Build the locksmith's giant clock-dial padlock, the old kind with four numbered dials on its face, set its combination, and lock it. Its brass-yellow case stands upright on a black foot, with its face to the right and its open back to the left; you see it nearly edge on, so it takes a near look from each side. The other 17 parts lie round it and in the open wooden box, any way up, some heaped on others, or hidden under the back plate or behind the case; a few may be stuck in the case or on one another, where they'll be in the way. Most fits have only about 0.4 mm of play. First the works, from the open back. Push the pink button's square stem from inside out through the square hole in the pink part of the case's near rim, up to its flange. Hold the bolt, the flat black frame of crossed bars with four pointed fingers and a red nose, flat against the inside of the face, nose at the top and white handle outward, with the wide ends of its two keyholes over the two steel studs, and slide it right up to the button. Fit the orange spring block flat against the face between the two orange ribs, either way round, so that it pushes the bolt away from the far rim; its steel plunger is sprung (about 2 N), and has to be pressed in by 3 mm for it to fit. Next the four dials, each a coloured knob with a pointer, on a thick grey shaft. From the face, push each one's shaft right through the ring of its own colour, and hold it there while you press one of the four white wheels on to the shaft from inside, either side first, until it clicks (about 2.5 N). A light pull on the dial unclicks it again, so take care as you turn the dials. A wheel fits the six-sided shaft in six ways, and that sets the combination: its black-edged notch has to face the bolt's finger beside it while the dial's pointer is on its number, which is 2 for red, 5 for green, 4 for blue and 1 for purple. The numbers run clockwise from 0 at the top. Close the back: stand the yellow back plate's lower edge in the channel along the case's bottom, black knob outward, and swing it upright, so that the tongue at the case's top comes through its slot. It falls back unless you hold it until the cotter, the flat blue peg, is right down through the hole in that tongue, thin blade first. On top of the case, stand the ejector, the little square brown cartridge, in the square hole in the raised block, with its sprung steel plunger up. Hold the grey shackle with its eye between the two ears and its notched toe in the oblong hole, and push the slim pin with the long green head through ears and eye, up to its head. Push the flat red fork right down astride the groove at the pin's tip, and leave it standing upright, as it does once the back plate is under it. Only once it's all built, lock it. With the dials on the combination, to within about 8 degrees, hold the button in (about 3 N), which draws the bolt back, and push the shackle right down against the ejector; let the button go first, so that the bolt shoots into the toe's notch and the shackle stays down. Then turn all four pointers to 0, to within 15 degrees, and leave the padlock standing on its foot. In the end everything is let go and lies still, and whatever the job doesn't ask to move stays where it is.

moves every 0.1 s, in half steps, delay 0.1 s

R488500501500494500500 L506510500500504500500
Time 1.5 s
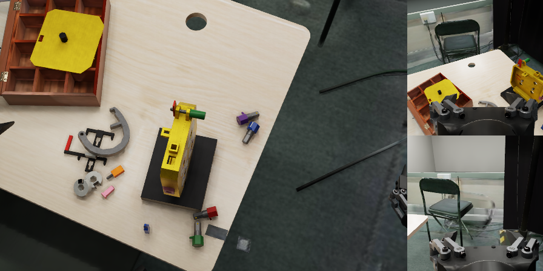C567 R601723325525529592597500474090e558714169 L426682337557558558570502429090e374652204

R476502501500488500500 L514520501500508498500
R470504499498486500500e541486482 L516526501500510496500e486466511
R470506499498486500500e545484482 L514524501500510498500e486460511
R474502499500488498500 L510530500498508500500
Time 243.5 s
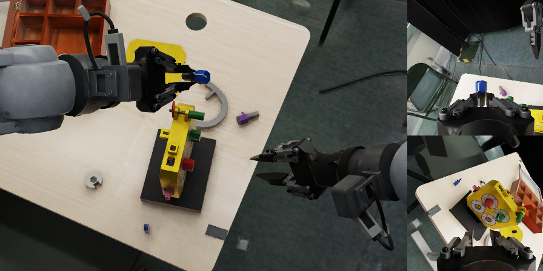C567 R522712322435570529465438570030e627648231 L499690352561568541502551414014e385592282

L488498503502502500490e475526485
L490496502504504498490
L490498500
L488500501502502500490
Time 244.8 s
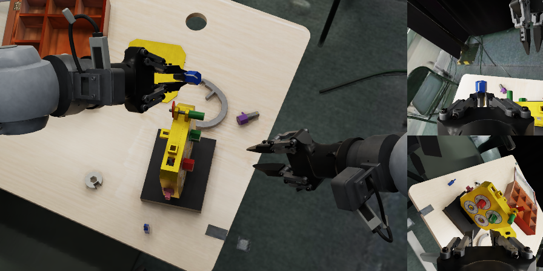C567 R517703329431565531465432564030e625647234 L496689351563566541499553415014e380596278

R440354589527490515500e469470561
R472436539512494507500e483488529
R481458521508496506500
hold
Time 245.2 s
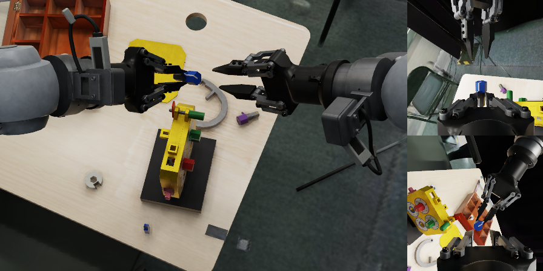C567 R506678345423552536468419549030e619642247 L496689351563566541499553415014e380596278

hold
hold
hold
R490508504
R482512507
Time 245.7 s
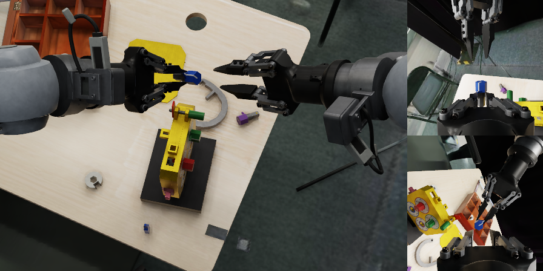C567 R507678345422552536468419549030e619642247 L496689351563566541499553415014e380596278

R480514507
R486510507
R488508507
R488508505
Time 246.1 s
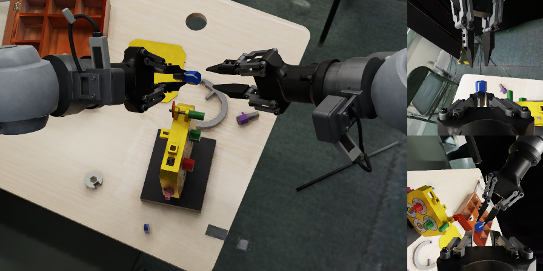C567 R504680346422552536468419549030e618643249 L496689351563566541499553415014e380596278

R486508505
R486510507
R488508505
R494506502
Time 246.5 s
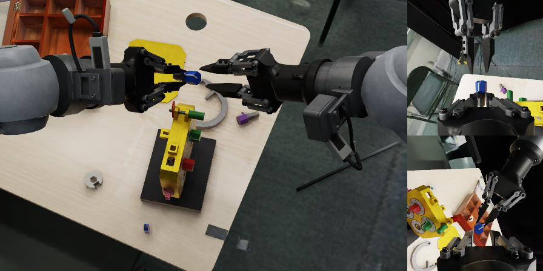C567 R501682347422552536468419549030e617644251 L496689351563566541499553415014e380596278

hold
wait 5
R496508502504502500500
R494516504506504500500
R494516498
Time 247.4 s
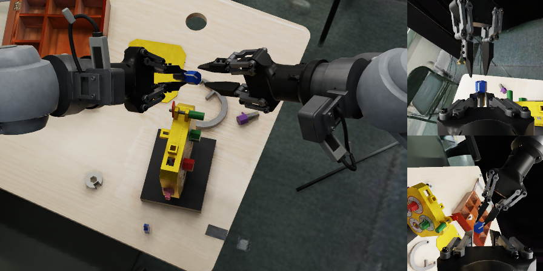C567 R501683348423551538469418548030e616644251 L496689351563566541499553415014e380596278

R494508500
R490504504
R490506504
R490508504
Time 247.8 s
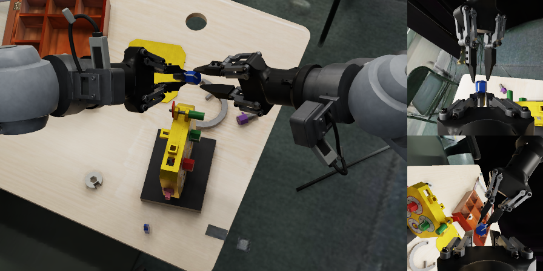C567 R499685348423551538469418547030e615646252 L496689351563566541499553415014e380596278

R490508504
R490506502
R496504502500500500469
R500500502500500500469
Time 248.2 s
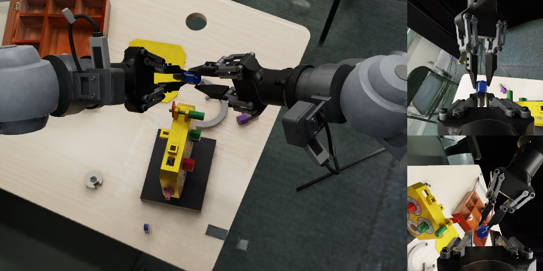C567 R497686349423551538469418547025e614646253 L496689351563566541499553415014e380596278

R502500500500500500480
R502500500500500500482
R502500500500500500482
R502500500500500500482
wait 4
L500500500500500500514
L500500500500500500512
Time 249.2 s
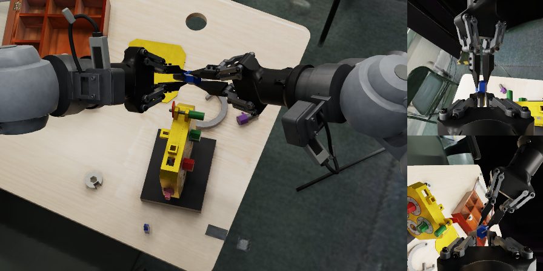C567 R497686349423551538469418547018e614646253 L496689351563566541499553415015e380596278

L500500500500500500510
hold
hold
hold
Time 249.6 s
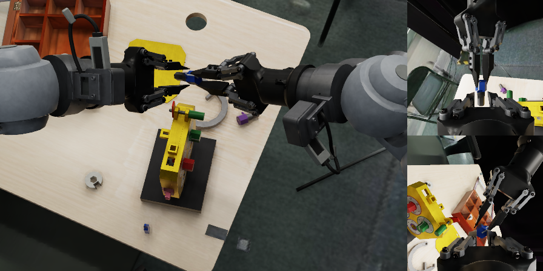C567 R497686349423551538469418547018e615646253 L496689351563566541499553415025e380596278

hold
R508494496
R516488491
R524480489
R520480491
R520488489504498500490
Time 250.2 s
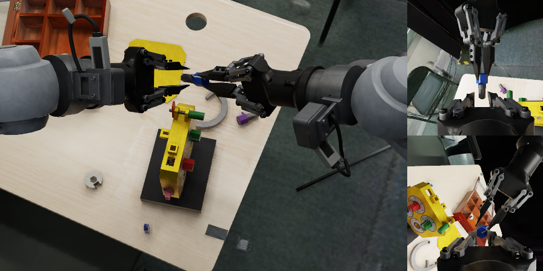C567 R501685348423551538469418548018e616645251 L496689351563566541499553415025e380596278

R521496485508496500490
R516498489506498500490 Le492514498
R509508488510496502490 L494508496500502504524e496508498
R509514486516492501490 L488516493498504508524
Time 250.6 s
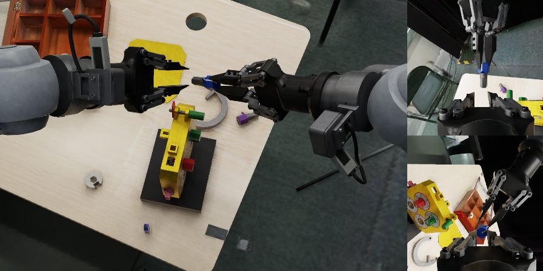C567 R504684346422549539468416543018e619646246 L496690351563567541498553415028e380597278

R515522483516494499490 L482522491497504512516
R511518485514494499490 L482522491498504510500
R505516484512494501490 L484522491498504510500
R507518488512496501490 L481524489497504512500
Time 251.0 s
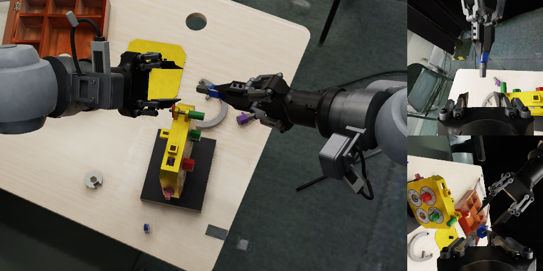C567 R507687343421545541466411531018e621648242 L492693350559571538492552415048e381595278

R507518488512494501490 L481522489497504512500
R507518488512494499490 L482522491499504512500e502498504
R508518490512496499490 L482524491499504512500e502502504
R505516488510496502490 L485522489496504510500
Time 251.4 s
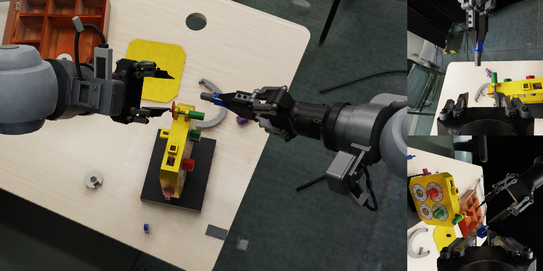C567 R508690341419541542465409522018e623651238 L488698348554577535486550414048e382593279

R503516488510494502490 L484520491497504512500
R506516490510494500490 L482522493499504512500
R508518492510496500490 L484522491499504512500e502502506
R508518492512496501490 L481524487497504512500e500506506
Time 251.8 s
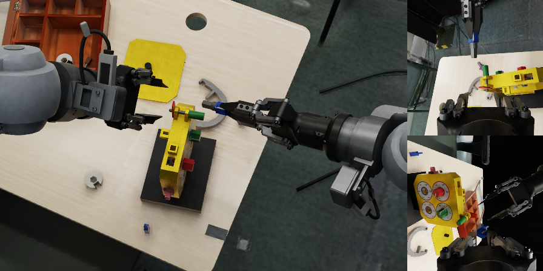C567 R509693339417537542465407513018e624654235 L485702346548581533479547414048e384591280

R508520490512496501490 L485522489496504510500
R508520490510496500490 L483522489498504510500
R506518492510496500490 L482522491499504512500
R504516492510496502490 L481524487497504512500
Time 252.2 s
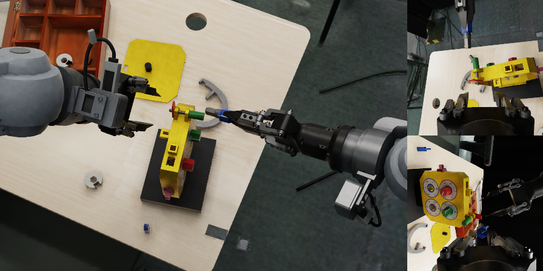C567 R510696337416534542464407503018e624657232 L481707344542585531474544414048e384592282

R506520492510496502490e504498494 L483522487497504512500e500510510
R508520492512496499490e504496496 L483522489499504512500e498514510
R508520494512496497490 L485522489498504510500
R506518494510496500490 L485522487497504512500
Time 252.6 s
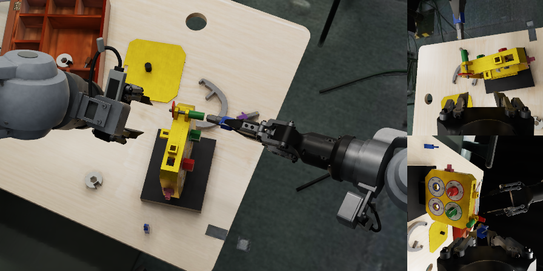C567 R511700336414530542464407494018e624657231 L477711343535589529468540414048e386592283

R504520492510496502490 L483522487497504512500
R506520494512496501490 L483522489497506512500e507504514
R506522494512496499490 L481524487497504512500e507506514
R504520494510496500490e500500502 L486522491498504510500
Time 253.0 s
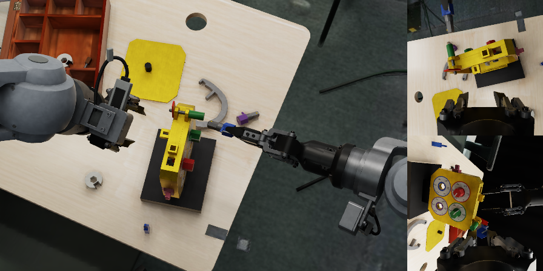C567 R511703334413526541465408484018e624660229 L473716340528592526462535414048e388591286

R504520494510496502490e500498502 L483522489499504512500
R504520496512496499490 L483522489497504512500
R502520496512496499490 L485522487497504512500
R498518492510494500490 L481522489497504512500
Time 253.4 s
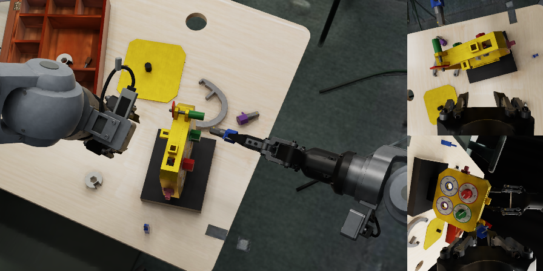C567 R512707333411523541466409475018e624660229 L470720338521595524458531415048e391590289

R500520494510494500490 L481522489497506512500
R500518496512496501490 L481522489499504512500
R500520494512496501490 L481524489499504512500e517500519
R500522492510496500490 L485522487496504510500
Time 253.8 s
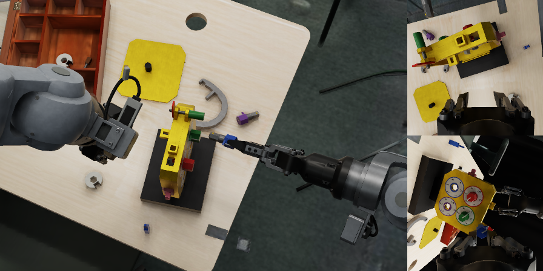C567 R512710332410519539467412466018e623663230 L466724337514597522453526416048e395588293

R500520496512496499490 L483522487496504510500
R498518496512496501490 L482522491499504512500
R498520494510494502490 L481524489497504512500
R498520494512494499490 L484522491497506512500
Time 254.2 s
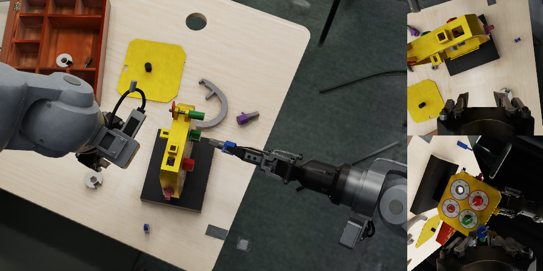C567 R512714330409516537468415458018e622665230 L462729334507598520449520416048e399588297

R500520496512496499490 L482522491499504512500e541488526
R500520494510496500490 L484522491499504512500e543488524
R498522494510496500490 L481522489497504512500
R498520496512496501490 L481524489497504512500
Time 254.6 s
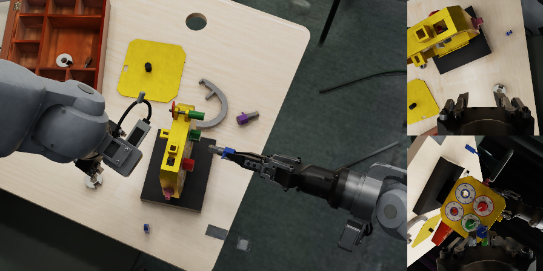C567 R512718329407513535470420449018e620668231 L458734333498598518445514418048e407587302

R496520494512494501490 L481524489497504512500
R498522496512494499490 L483524489497504512500e549494526
R498520496512496499490 L484522491499504512500e555492526
R500520496510496500490 L482522491499506512500
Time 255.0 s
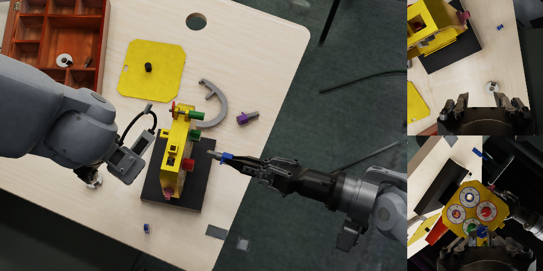C567 R511722328406509533472424441018e618670233 L455738331491598517442509419048e414587306

R498522492512494501490 L479524489497504512500
R496524494516494501490 L484526493496504510500
R496530492516494499490 L486526493498504510500e553504526
R498528494514494499490 L484526493498504510500e561502525
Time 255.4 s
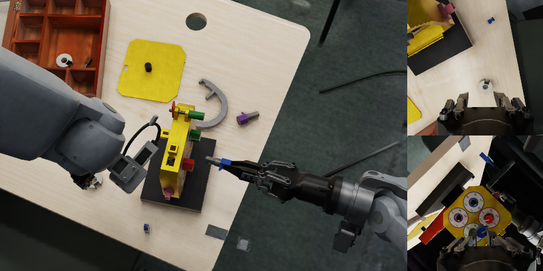C567 R511726327405506530475430433018e616673235 L451742329484597516439503420048e421588311

R500522496512496499490 L486520495498504510500
R498522496512496499490 L490518498
R496522494514494499490 L496518500
R494524494514494501490 L498518502e528504509
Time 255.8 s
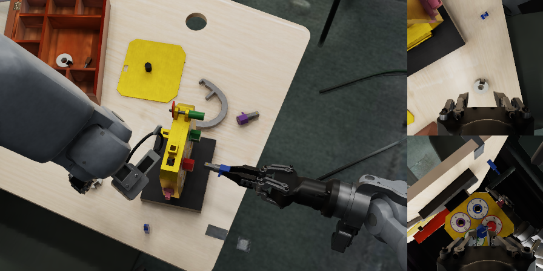C567 R510730326404503527477437425018e613676236 L449746329479597516438499422048e429589314

R496524496512494501490 L498516502e534500508
R498522496510496500490 L494512502
R498514498508498500490 L494510498
R496512496506498500490 L498506498
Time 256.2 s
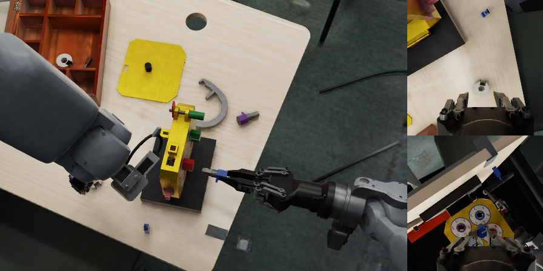C567 R510734325403501524480444420018e609679239 L448749329479597516438500422048e434590316

R492512496506496500490 Le524494501
R492512498506496500490 Le530490501
R492510498506498500490
R492510498
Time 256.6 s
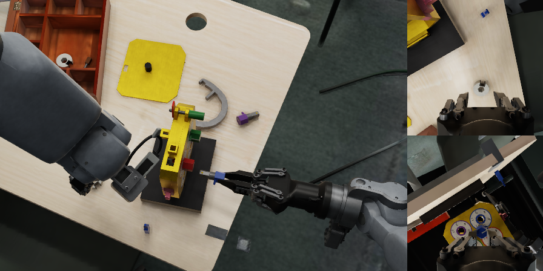C567 R508736325402500522482448417018e607681240 L448749329479597516438499422048e437589316

R492508496504498500490
R494506496
R494504498 Le520494499
R492502500 Le522494499
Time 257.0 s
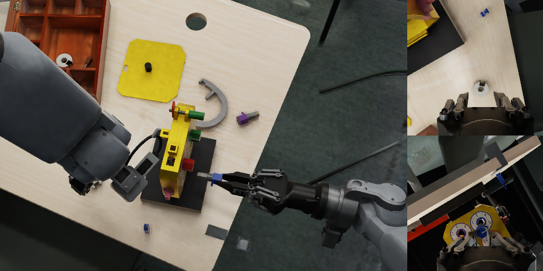C567 R507738324402500521482449416018e606682241 L448749329480597516438499422048e437589316

R488500501
R488500501
R488500501
R486500501
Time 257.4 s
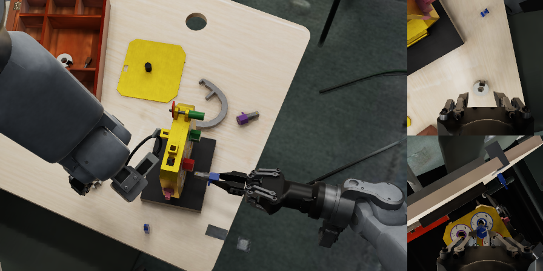C567 R505738325402500521482449416018e605682241 L448749329479597516438499422048e440588316

R488500501
R490500498 Le516496499
R494500498 Le516496499
R494500498
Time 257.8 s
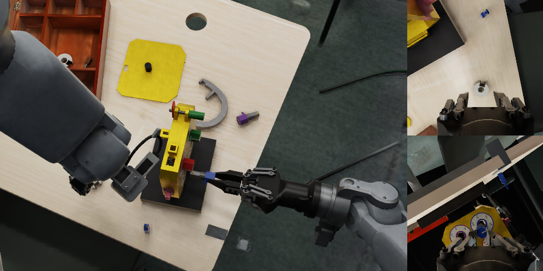C567 R504738325402500521482449416018e605683242 L448749329480597516438499422048e441588316

R496500498
hold
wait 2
L500506502
L498512502
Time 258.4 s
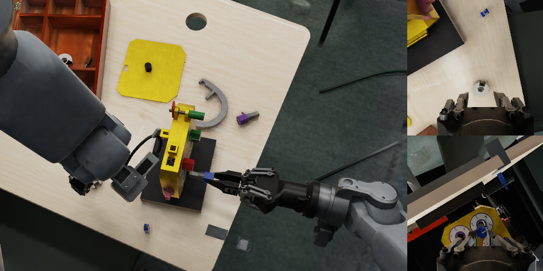C567 R504738325402500521482449416018e605683242 L448749329479597516438499422048e442588316

L498514500498498500500
L500514500
L500512502
L500510500
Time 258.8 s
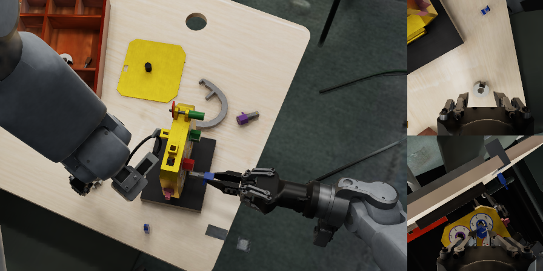C567 R504738325402500521482450416018e605683242 L447752329479597515439499421048e442590317

L502506500
L502506500
L500508502
L500510502
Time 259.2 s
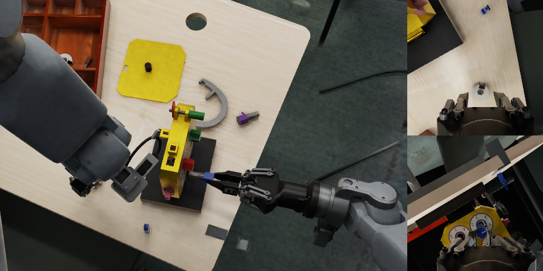C567 R503738325402500521482450416018e605683242 L447753329479597514439498421048e442592318

L500510502
L500510502
L500510504
L500510504
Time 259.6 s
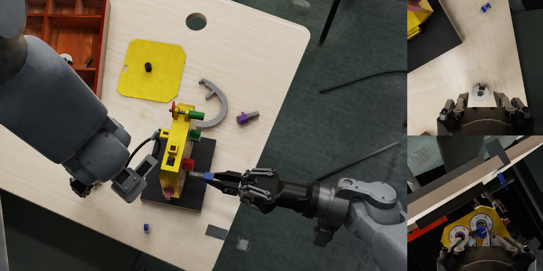C567 R503738325402500521482450416018e604683242 L447755330479597514439498421048e443594319

L500508502
L500508500
L500504502
hold
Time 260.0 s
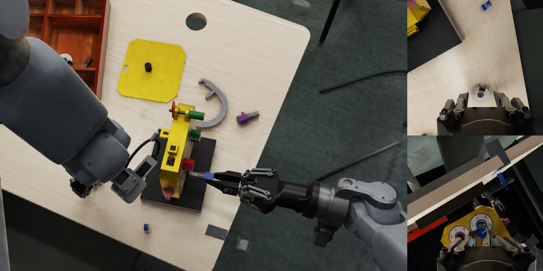C567 R503738325402500521482450416018e604683242 L446757330479597514439498421048e443595320

L502500502500500498460
L502500500500500498460
L500500500500500500463e510498500
L500498502500500500467e512496499
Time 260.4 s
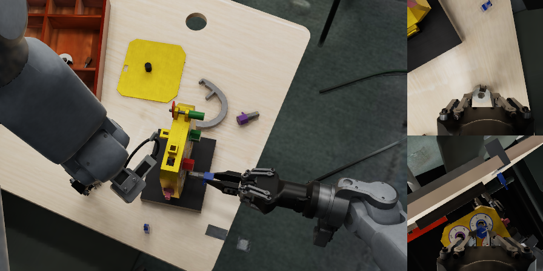C567 R503738325402500521482450416018e604683242 L447757330480597514439499421033e443595320

L500498502500500500467
L500498502500500500467
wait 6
L500480500
L500460500
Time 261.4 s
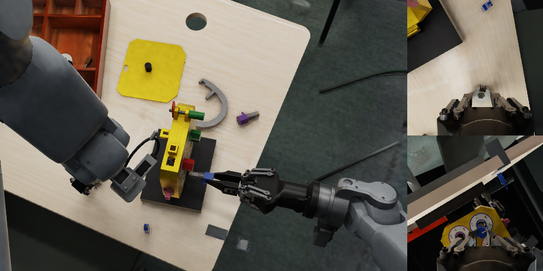C567 R503738325402500521482450416018e604683242 L447756330480597514439499421033e443593319

L508464498496504490490
L512476495491506480490
L508484498487506473490e405484472
L512486499485508469490e384496467
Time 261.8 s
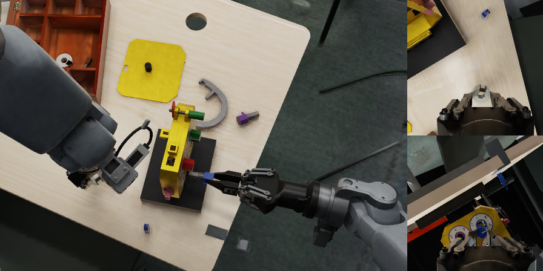C567 R503738325402500521482450416018e604683242 L450750329493599508434501425033e434587314

L514488505486506467490
L516488507488504464490
L514490505488504464490e390530463
L514492507488502464490e382546461
